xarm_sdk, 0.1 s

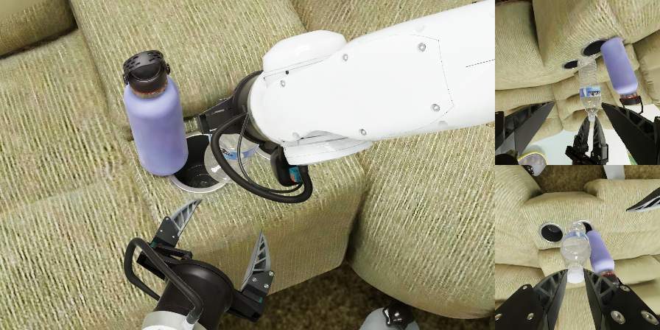R 494 -71 244, 47 15 -87, -12 99 10, 27. L 375 -25 185, 81 -45 -37, 56 79 26, 81. Camera 84 13 1014, 40 -8 -91, -21 -98 0
right.set_servo_cartesian([494.3, -70.9, 244.1, 173.3, 29.0, -176.1])
right.set_gripper_position(285)
left.set_servo_cartesian([375.0, -24.7, 184.6, 145.0, 63.2, 112.6])
left.set_gripper_position(850)

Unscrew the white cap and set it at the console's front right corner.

right.set_servo_cartesian([448.3, -76.8, 243.3, 168.2, 31.1, -184.2])
right.set_gripper_position(0)
left.set_servo_cartesian([374.9, -24.7, 184.6, 145.1, 63.2, 112.7])
